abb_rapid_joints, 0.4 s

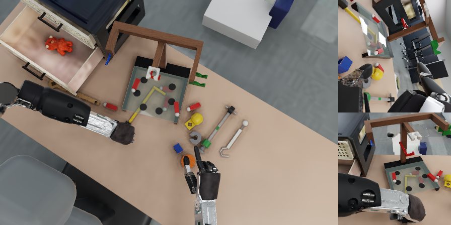R joints 3 -62 8 -113 16 -12 -32, 340 -271 145, 76 62 -20, 40 -20 89, 69, tips 22 -2 163, 10 80 151, -2 34 79, -16 33 80, -26 24 71. L joints -98 24 -99 -82 -23 -7 -24, 321 -20 11, 18 5 -98, -18 -98 -9, 19, tips -23 27 160, -10 55 147, 2 34 81, 17 32 80, 27 23 72. Camera 226 -231 1097, 21 8 -97, 39 -92 1
T_ROB_R: MoveAbsJ [3.0,-61.9,7.8,-113.0,16.4,-12.1,-31.8], vmax, fine, tool0;
T_ROB_R: g_MoveTo 68.7;
T_ROB_R: Set_thumb [22.5,-2.5,163.4];
T_ROB_R: Set_index [10.1,80.3,151.0];
T_ROB_R: Set_middle [-1.9,33.9,79.2];
T_ROB_R: Set_ring [-16.1,33.2,79.7];
T_ROB_R: Set_little [-25.7,24.4,71.3];
T_ROB_L: MoveAbsJ [-98.4,24.0,-98.5,-82.0,-22.8,-7.0,-24.2], vmax, fine, tool0;
T_ROB_L: g_MoveTo 18.7;
T_ROB_L: Set_thumb [-23.4,26.8,159.8];
T_ROB_L: Set_index [-10.2,55.2,146.9];
T_ROB_L: Set_middle [1.5,33.8,80.7];
T_ROB_L: Set_ring [17.0,32.3,80.3];
T_ROB_L: Set_little [26.5,23.4,71.8];

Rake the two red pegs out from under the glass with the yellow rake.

T_ROB_R: g_MoveTo 73.1;
T_ROB_R: Set_thumb [22.5,-1.9,163.4];
T_ROB_R: Set_index [10.1,80.2,151.0];
T_ROB_L: MoveAbsJ [-99.5,23.1,-99.7,-87.0,-26.0,-7.4,-23.7], vmax, fine, tool0;
T_ROB_L: g_MoveTo 0.0;
T_ROB_L: Set_thumb [-23.4,26.7,159.8];
T_ROB_L: Set_index [-10.2,55.0,146.8];
